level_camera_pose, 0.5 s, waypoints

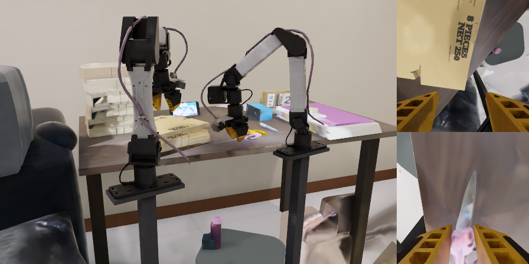R 148 406 1296, 8 100 -3, -46 6 89, 26. L -119 260 1197, 9 99 13, 82 0 -57, 58. Camera 433, 0 28 96, 100 1 0
R537601574508600497454506589026 L470565549509599513582500443058

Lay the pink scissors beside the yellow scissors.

R531584584500600500478500597000
